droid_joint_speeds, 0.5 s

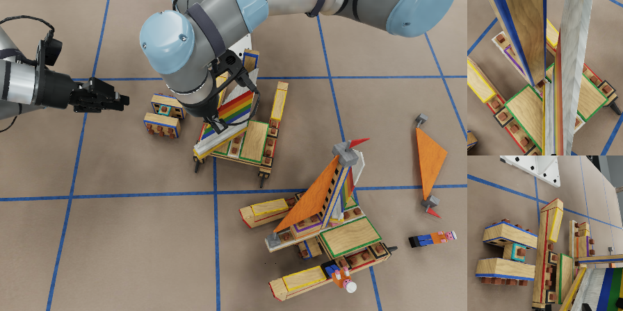R joints 51 -70 81 3 148 286, 434 -225 206, -15 79 -59, 10 61 79, 33. L joints -36 -160 -74 -61 -116 -179, 489 -7 201, -13 20 -97, 85 53 0, 4. Camera 851 -9 816, -41 6 -91, 5 100 5

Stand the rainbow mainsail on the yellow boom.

[0.00, 0.00, 0.00, 0.00, 0.00, 0.00, 0.63, 0.00, 0.00, 0.00, 0.00, 0.00, 0.00, 0.50]
